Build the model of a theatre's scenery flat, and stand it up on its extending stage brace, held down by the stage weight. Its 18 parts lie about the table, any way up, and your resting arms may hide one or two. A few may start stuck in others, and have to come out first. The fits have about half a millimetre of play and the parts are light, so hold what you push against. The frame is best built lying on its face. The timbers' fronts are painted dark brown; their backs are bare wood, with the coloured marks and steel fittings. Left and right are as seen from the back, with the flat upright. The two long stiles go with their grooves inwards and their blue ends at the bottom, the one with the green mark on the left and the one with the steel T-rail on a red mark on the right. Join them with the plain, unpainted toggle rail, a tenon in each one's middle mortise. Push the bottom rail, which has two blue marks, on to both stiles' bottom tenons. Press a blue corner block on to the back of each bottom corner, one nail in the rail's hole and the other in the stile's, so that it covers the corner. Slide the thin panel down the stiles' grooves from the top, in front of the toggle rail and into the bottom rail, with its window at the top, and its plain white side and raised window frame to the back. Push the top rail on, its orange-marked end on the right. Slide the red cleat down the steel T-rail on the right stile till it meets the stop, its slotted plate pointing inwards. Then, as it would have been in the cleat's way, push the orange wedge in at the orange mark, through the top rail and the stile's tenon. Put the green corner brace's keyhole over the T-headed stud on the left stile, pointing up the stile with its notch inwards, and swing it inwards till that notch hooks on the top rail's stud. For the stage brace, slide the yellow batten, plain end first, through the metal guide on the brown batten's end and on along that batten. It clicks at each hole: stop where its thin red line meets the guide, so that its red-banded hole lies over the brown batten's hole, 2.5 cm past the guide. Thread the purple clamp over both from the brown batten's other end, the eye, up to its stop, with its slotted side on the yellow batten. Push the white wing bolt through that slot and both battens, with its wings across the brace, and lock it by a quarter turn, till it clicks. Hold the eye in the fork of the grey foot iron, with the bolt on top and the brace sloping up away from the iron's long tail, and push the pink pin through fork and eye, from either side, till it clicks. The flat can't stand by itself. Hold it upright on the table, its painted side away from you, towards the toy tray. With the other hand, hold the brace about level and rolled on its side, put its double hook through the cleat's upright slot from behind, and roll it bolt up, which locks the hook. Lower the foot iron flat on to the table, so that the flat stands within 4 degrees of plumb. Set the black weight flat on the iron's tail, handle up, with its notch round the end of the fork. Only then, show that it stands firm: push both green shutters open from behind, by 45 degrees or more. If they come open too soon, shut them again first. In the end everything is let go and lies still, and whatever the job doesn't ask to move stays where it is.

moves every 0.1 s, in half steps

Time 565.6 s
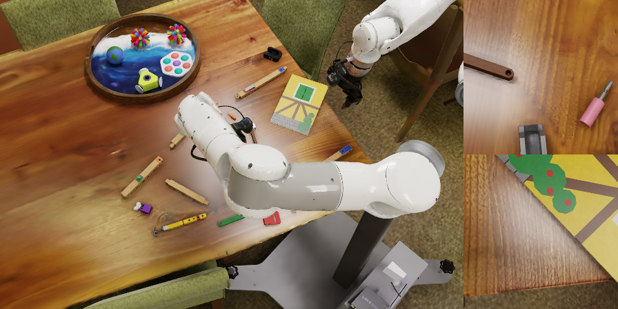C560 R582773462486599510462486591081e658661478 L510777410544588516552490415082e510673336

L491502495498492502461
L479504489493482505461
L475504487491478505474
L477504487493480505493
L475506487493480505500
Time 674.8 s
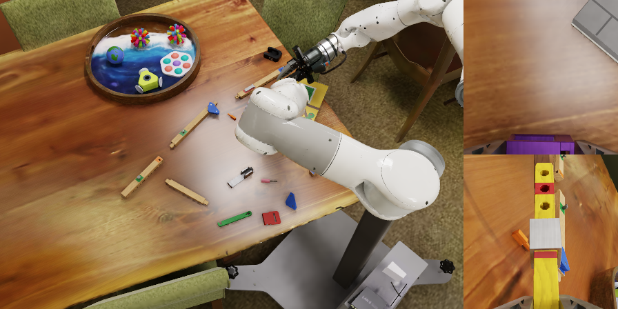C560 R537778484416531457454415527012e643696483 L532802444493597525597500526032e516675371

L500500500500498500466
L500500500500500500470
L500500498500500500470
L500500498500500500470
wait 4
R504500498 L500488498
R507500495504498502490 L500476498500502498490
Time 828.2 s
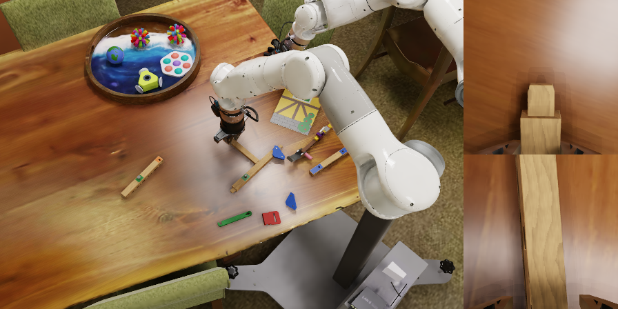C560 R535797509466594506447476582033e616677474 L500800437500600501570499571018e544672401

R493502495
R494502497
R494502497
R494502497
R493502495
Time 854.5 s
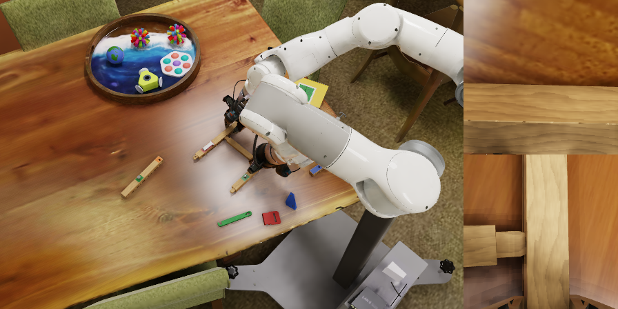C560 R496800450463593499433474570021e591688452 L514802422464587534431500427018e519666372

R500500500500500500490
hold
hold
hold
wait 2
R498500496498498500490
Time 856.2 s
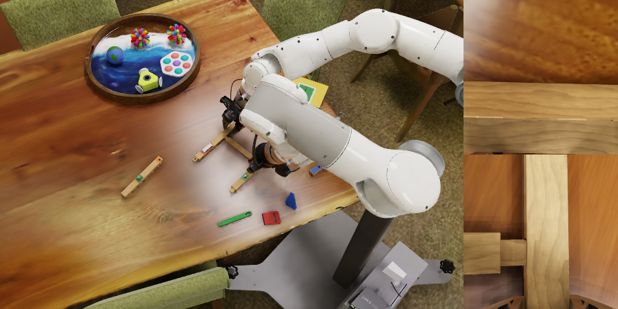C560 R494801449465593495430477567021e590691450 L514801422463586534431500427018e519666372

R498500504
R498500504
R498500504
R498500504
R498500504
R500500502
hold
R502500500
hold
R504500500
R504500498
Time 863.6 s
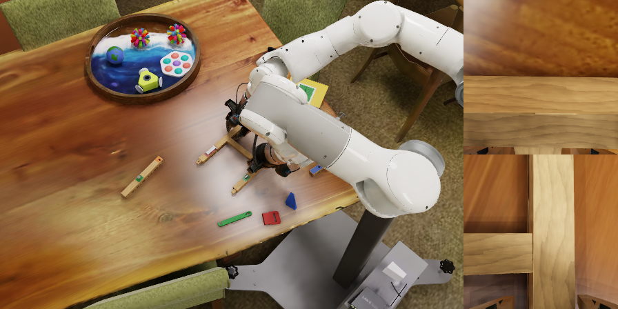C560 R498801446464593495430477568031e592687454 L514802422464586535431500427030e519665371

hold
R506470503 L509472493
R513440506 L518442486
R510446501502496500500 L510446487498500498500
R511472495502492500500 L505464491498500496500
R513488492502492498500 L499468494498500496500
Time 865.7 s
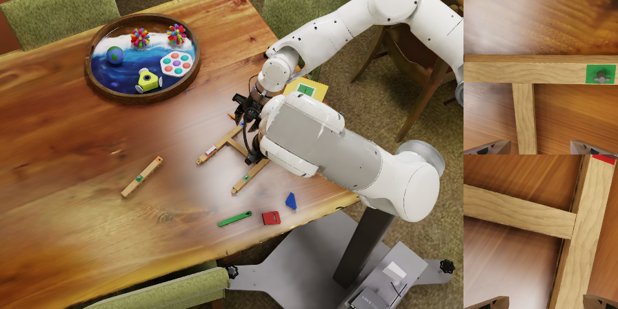C560 R507789444467594496416473547037e596672456 L518773410487596524429508430030e526640340

R508498497502492498500 L491470491497500492500
R508500497504492500500 L491470491497500494500
R506500499502494500500 L493478495
R506500499502494498500 L493478495499500494500
R508498501504492498500 L495474491497500492500
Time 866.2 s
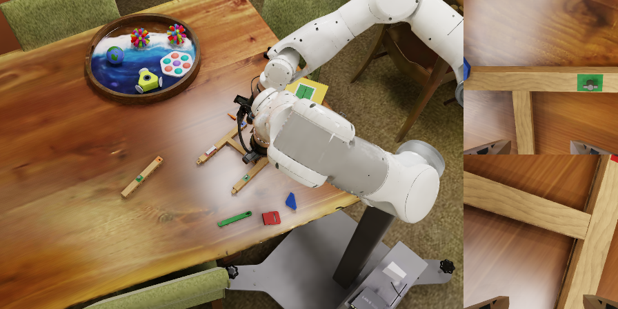C560 R509789443468595496413472541037e596671456 L517767406495598521428511431030e529638334

R508498497504490500500 L489468493497500494500
R511500495502492500500 L493470491497502492500
R508500499502492498500 L491470493497500492500
R506498501504492498500 L491470491497500492500
R504498500502494500500 L493476495
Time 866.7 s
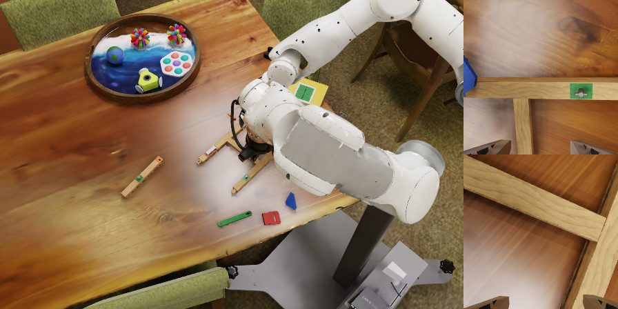C560 R511789442469595496410472534037e597669456 L517761403503599517428514432030e531636330

R515498496504486498500 L492488501
R523498495508478499500 L496496502
R527500489508474497500 L498498502
R527502489508474497500 L498498504
R527500491508474497500 L498496504
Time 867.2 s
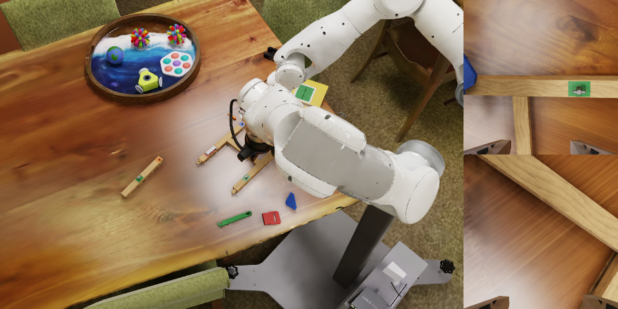C560 R516789441471596496405472513037e597665454 L517760403503599517428514432030e532636329

R527500491508474497500 L498496504
R527500491508474497500 L498498502
R529500489508474497500
R529500489508474497500
R527500489508472497500
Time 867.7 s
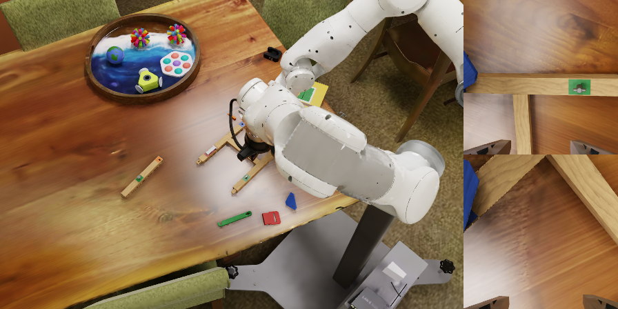C560 R523789438474597497404474488037e598661452 L516760403503598517428514432030e532636329

R527500491506472497500
R527500491506474497500
R527500493508474497500
R526500489506474497500
R527498491506474497500
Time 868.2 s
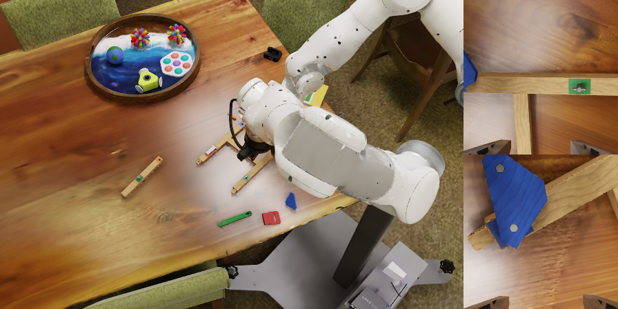C560 R529789436478597497409478464037e599657450 L516760403503598517428514432030e532636329

R527498491506474499500
R527500491506474497500
R529502491506474497500
R527500491506472497500
R529500489506472497500
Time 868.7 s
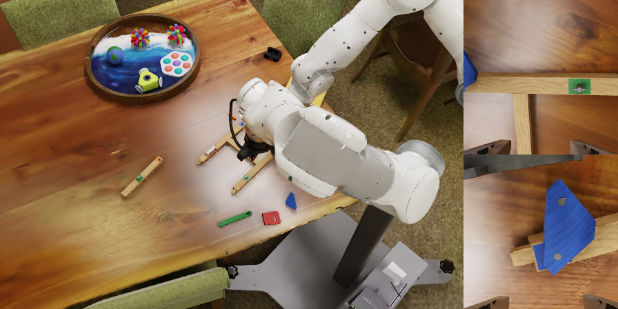C560 R536789433480598497419482444037e599653448 L516760403503598517428514432030e532636329

R527500491506474497500
R527500491504474497500
R527500491504474497500
R527500491504474497500
R529500489504472497500
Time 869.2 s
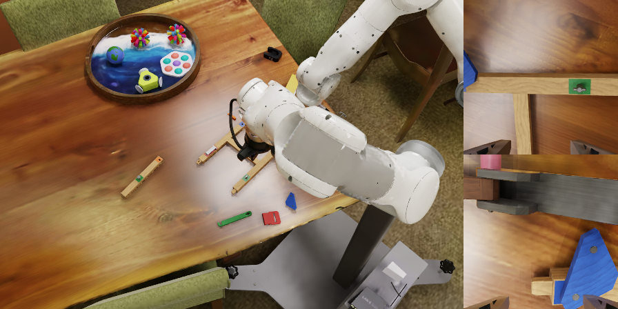C560 R543789431484599497437487423037e600650445 L516760403503598517428514432030e532636329

R527500491506474497500
R529500491506474497500
R527500489504472497500
R527500489502474496500
R527500491504474497500
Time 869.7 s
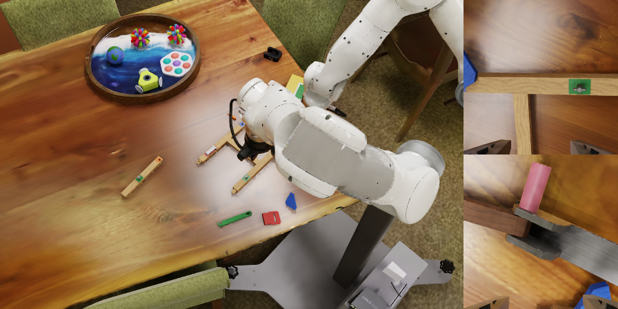C560 R549789428487599498458492410037e600647443 L516760403503598517428514432030e532636329

R529500493504474497500
R529500489502472496500e507494505
R529498491502472496500e507496507
R528498487502474496500
R528498487502474496500
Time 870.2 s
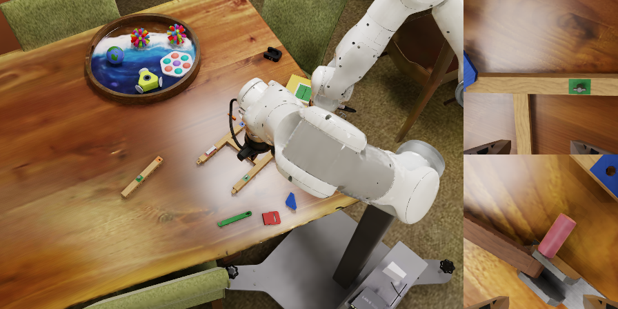C560 R556789426490599498481496402037e602645442 L516760403503598517428514432030e532636329

R528500487504474497500
R527500489502474496500
R528500487502472496500e506496503
R527498491502472496500
R528498487502474496500
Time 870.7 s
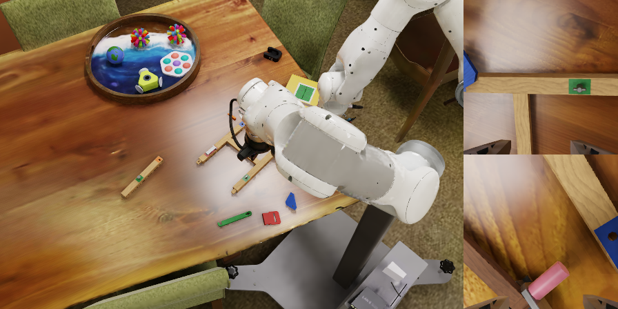C560 R563789424493600499506499400037e602644442 L516760403503598517428514432030e532636329

R528498487502474496500
R527500489500474496500
R517500494500484498500
R515500496500486498500
R517498494502482498500
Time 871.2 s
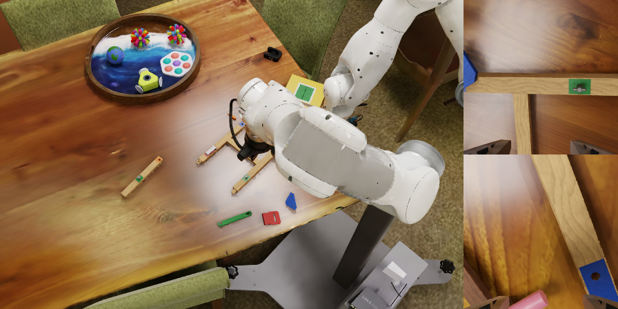C560 R568789422495600499524500403037e603643441 L516760403503598517428514432030e532636329

R519498494502484498500
R517496492500484498500e505498505
R513492493500484498500e507496507
R511492493500486498500
R511492495500488498500
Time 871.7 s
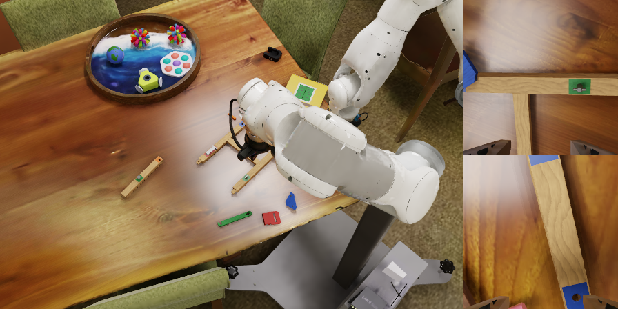C560 R571788420497600500536501407037e604642441 L516760403503598517428514432030e532636329

R510492497500490498500
R508492497500490498500
R509492495500490498500
R506494497500492498500
R506494497500492500500
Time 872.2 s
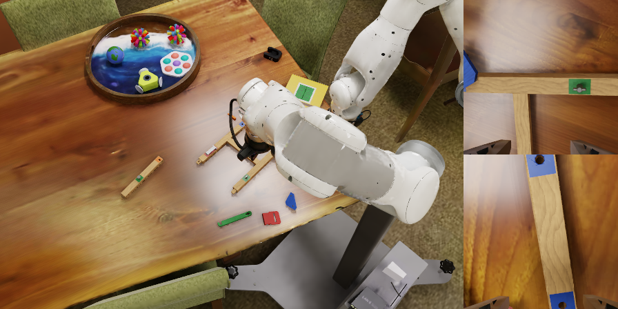C560 R574786420499600500545500411037e605641440 L516760403503598517428514432030e532636329

R506494499500492500500
R504496497
R504496498500496498500
R504496498500494498500
R502496498
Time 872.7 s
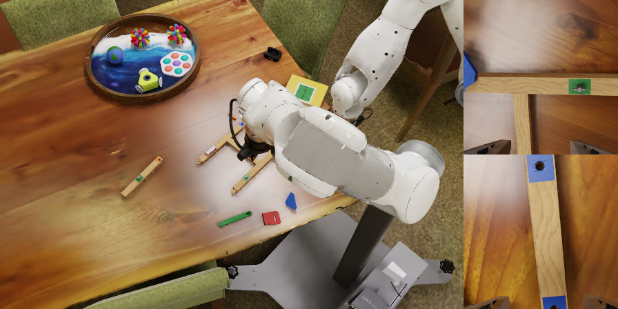C560 R575786419500600499549500413037e606640440 L516760403503598517428514432030e532636329

R504496498500496500500
R506496499500494500500
R504496498500494500500
R502496496500494500500
R504496497
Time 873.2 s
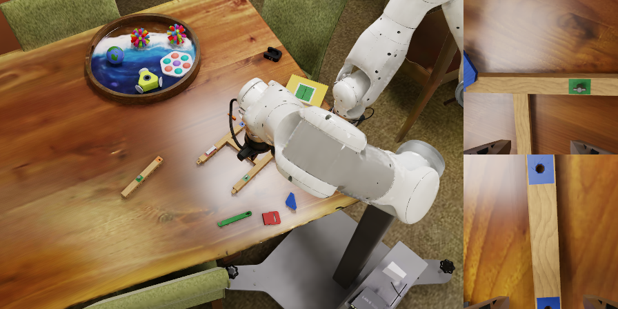C560 R576785419500600500553500415037e606639440 L516760403503598517428514432030e532636329

R504496498500496498500
R504496498500494498500
R502494500
R500496500
hold
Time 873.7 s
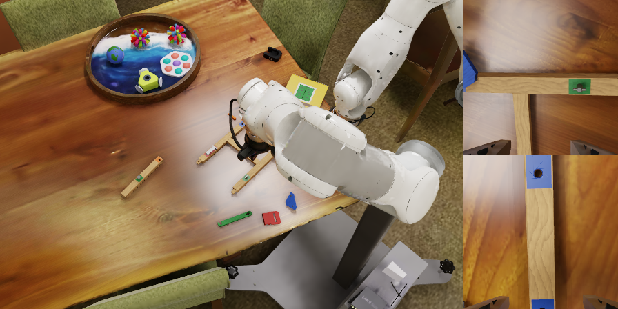C560 R576784418500600500556499417037e607639440 L516760403503598517428514432030e532636329

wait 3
R502510500
R504520502
R505528507502498500500
R501526508
R501516506
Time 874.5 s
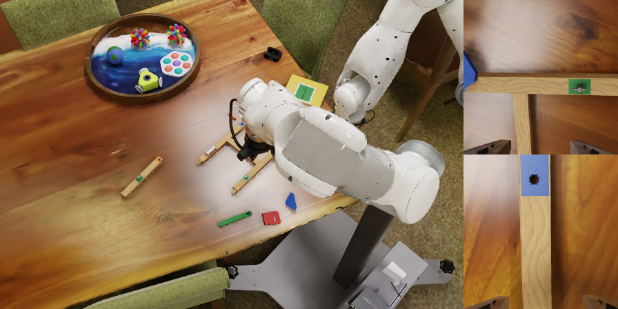C560 R578789418501600500557499418037e604642440 L516760403503598517428514432030e532636329

R499514506
R499520508
R499518506
R499516506
R499516506
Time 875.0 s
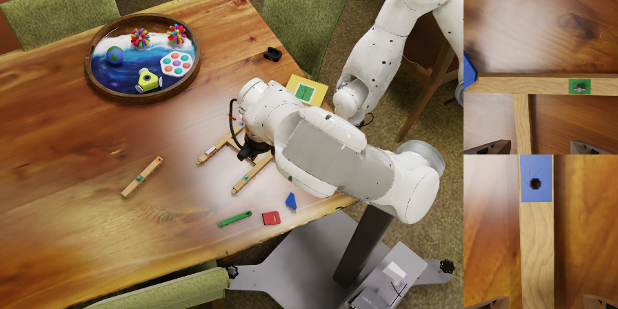C560 R578793419501600500557499418037e601645441 L516760403503598517428514432030e532636329

R499510506e498514516
R499506506e500512516
R498506502
R498508502
R496508503
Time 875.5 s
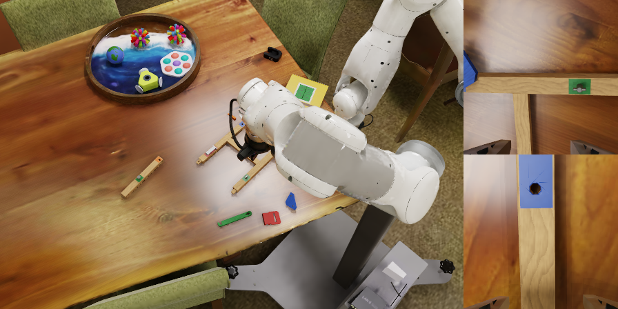C560 R578795419501600500557499418037e601647443 L516760403503598517428514432030e532636329

R497508506
R497508506502498500500
R498508504
R498508504e501510512
R499506506e502510516
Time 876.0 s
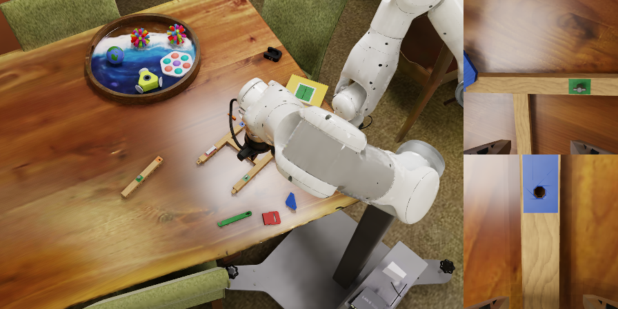C560 R579797420501600501558500418037e600649444 L516760403503598517428514432030e532636329

R498506502
R496506502
R496508502
R498508504
R500508504
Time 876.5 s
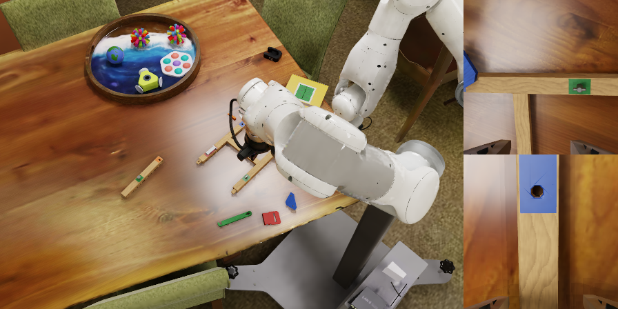C560 R579798420501600500558500418037e599650445 L516760403503598517428514432030e532636329

R498504504
R498504504
R498506504
R498506504
R498506504
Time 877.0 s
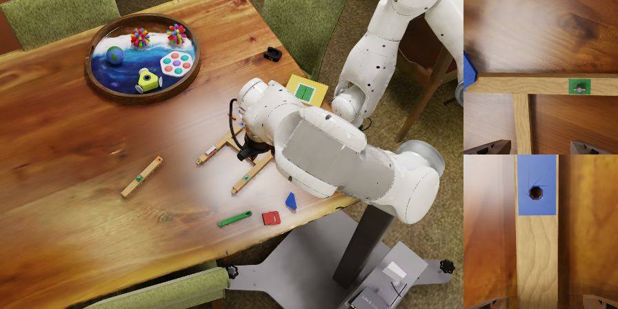C560 R579799420501600500558500418037e599651445 L516760403503598517428514432030e532636329

R497506506e503508512
R498506504e503508512
R496504502
R496504502
R496504503
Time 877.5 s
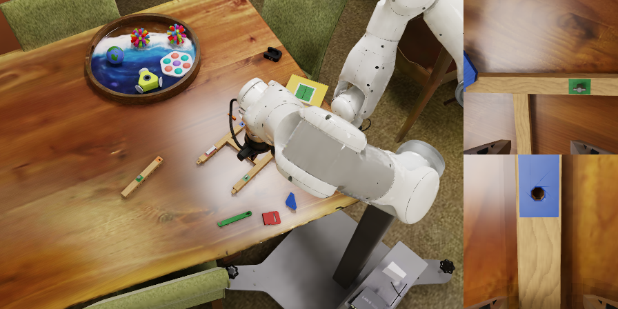C560 R579800420501600500558500418037e598653446 L516760403503598517428514432030e532636329

R498506504
R498506504
R498506504
R498504504
R498502504
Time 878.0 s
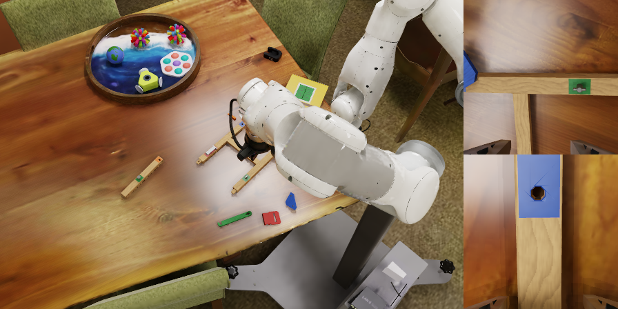C560 R578801420501600500557500418037e598654447 L516760403503598517428514432030e532636329

R498500504
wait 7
R500502502
R500502502500500502462
R500500500500500500462
R504500498498500498477
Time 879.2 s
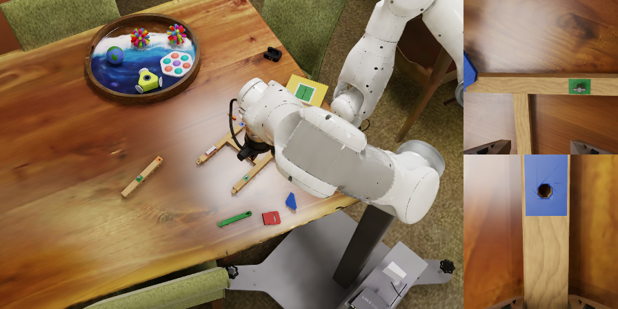C560 R578802421500600501558500418019e598654447 L516760403503598517428514432030e532636329

R502500498498500500481
R500500500500500500481
R502500500500500500481
hold
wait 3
R498488502 L498502502500494496526
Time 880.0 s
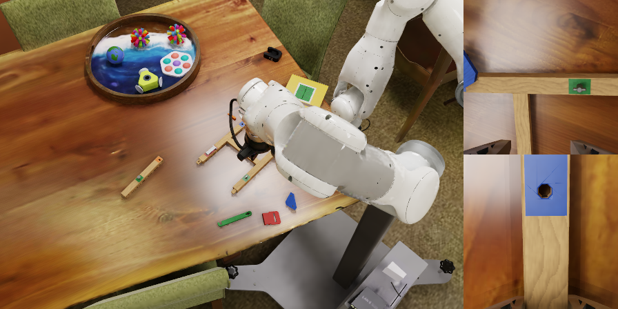C560 R578801421500600500557500418019e598653447 L516760403503598517429515431036e531636329

R496476502500502500490 L496506503503490492526
R494470499 L494510503503488492515
R496470498500504500490 L496510503503488492500
R498470500 L495510505503488492500
R498480498 L496508503503490494500
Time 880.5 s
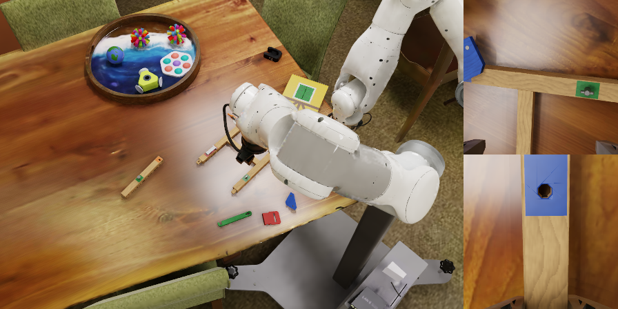C560 R577794421500600501556501417019e602648447 L515761405507598520437520425056e530638330

R492484501500506500490 L496508502503492494500
R485482506500512500490 L496508503503490492500
R476478511500514502490 L494510503503488492500
R476478511500514502490 L494508503503488492500
R477480509500516500490 L496510503503488492500
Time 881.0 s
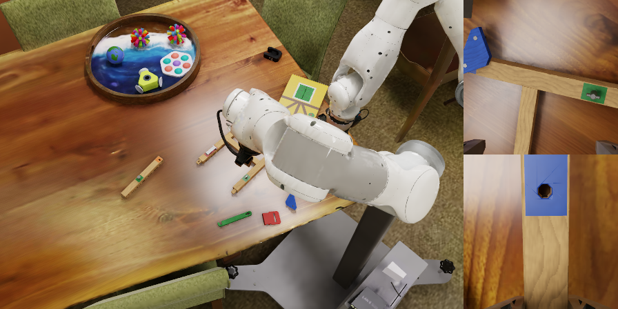C560 R574790424500600501546501411019e605645447 L514763405511596524445526421056e528640329

R481484506498512500490 L496508503503490494500
R479486508498512502490 L493512505503484488500
R478486511500514502490 L491516509504478484500
R480488512502512502490 L489516505504482486500
R478488511502512500490 L489516507504480484500
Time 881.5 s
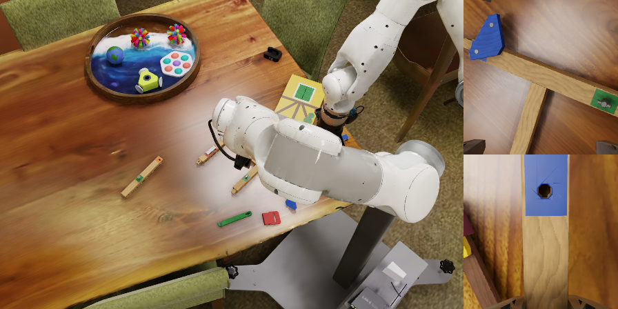C560 R570787426500600500536500407019e606644447 L513766407518594529460534415056e525644330

R476488511500516500490 L489520509504474480500
R470488513500516502490 L487524508505470478500
R474488515500516502490 L487522510505470476500
R474490517500518500490 L485522510503472476500
R474490517502518500490 L483522510501474476500
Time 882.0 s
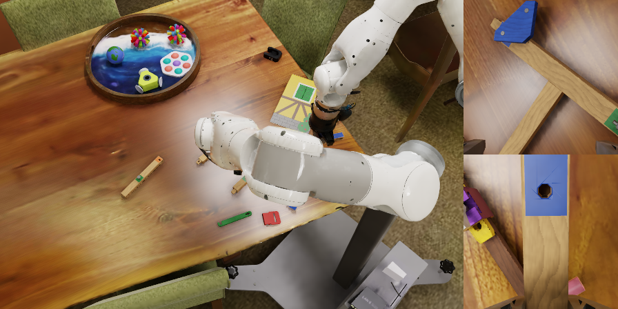C560 R565784428500600500523500403019e606644447 L511771410527589537488542410056e520649331

R472492517502518500490 L485522510501474474500
R474492515500518500490 L484522512501474476500
R474494517500518502490 L482522512501474476500
R476494517500518500490 L484522512501476474500
R476496517502518500490 L483522510499476474500
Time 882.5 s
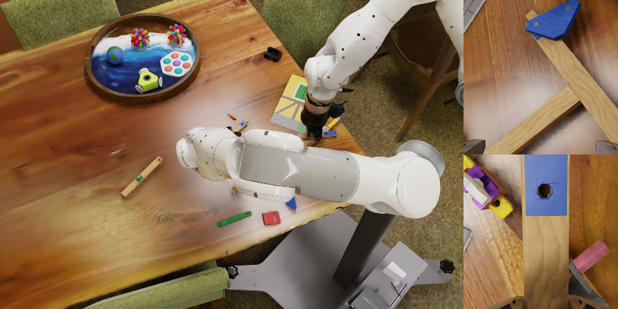C560 R558783432500600500506500400019e605645446 L507777413539579547522541411056e514659337

R472496517502518500490 L483522510497476473500
R474498515500518500490 L484522512497478473500e481550510
R474498517500518502490 L484522512497478473500e481556504
R474498517500518500490 L484520514497478471500
R474498515500518500490 L482520514497478471500
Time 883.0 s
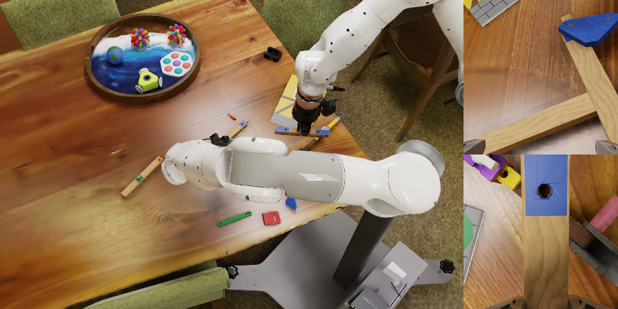C560 R552782436500600500489500401019e603646445 L505782416549569553550529418056e510671341

R472500517502518500490 L485518510496484479500
R474502517502518500490 L487514508498488486500e493546493
R474502515500518500490 L493506509499492488500e494540483
R476502515500518500490 L493502507501494490500
R474504517500518502490 L493502509501496494500
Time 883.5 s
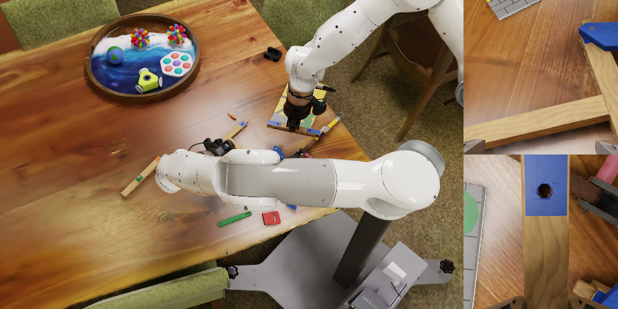C560 R546783439500600500473500404019e600649444 L502785417552564557560520422056e508680341

R474504515500518502490 L495506505499496494500
R474506517502518500490 L498506504499494492500e497524492
R474506515502518500490 L496506503499494492500e497528488
R476506515500516500490 L494504503499496492500
R474506515500516500490e492524513 L493502507499496494500
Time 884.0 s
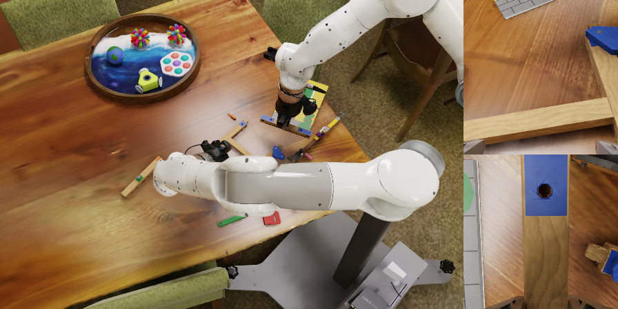C560 R540784443500600500458500409019e597653443 L502787418554561558564515424056e508686341

R474508515500518500490e492526515 L495504505499494494500
R473508509498518502490 L498504504499494492500
R481504506500510502490 L498504502
R485506508502508500490 L496504503498498496500e501520494
R483508510500512500490 L496504503498498496500e501524492
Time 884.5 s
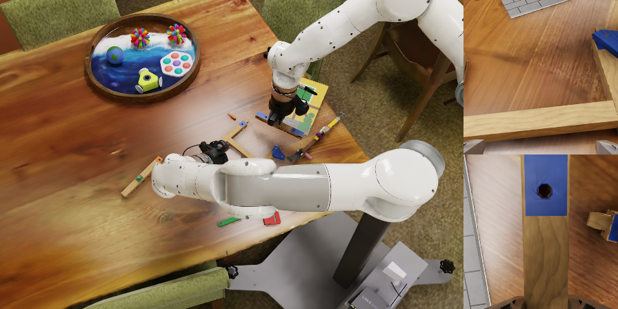C560 R536786445500600500448500415019e595657445 L501788419556559558567510426056e508689341

R485506510500510500490e497518512 L496502503500498496500
R487506510500510500490e498518514 L496500503500498496500
R483506504500510502490 L498502504500496496500
R483506504500510502490 L498504504498496496500
R490504503 L498502502
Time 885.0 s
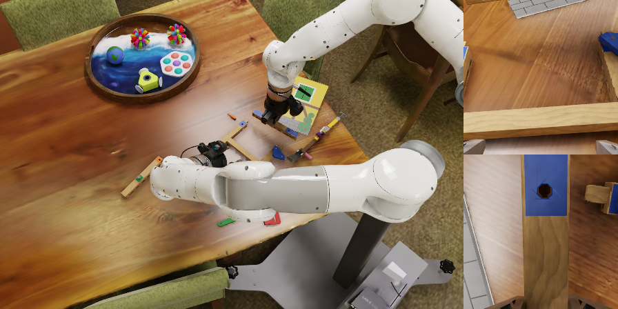C560 R533788447500600500441500419019e594661447 L501788419556557560569507428056e508693341

R494504503 L498504502498498496500
R494504503500504500490 L498504504499496492500
R494504501e501514512 L496506503499496492500
R494502503500504500490e502514514 L494506503499496492500
R490502501 L495506505499496492500
